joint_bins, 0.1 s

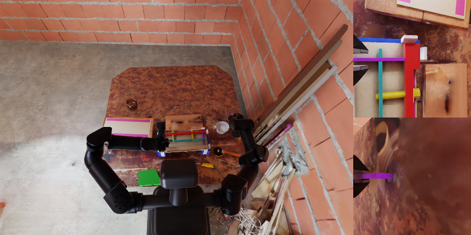R joints -50 -40 45 -49 122 -42 0, 640 -449 23, 64 -2 -77, 4 100 0, 6. L joints -94 43 -114 -126 149 -3 71, 390 86 131, 34 1 -94, 2 -100 0, 17. Camera -90 4 1328, 49 -1 -87, -4 -100 -1

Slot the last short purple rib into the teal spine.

128 125 126 121 125 123 131 0 128 128 128 128 128 128 128 44
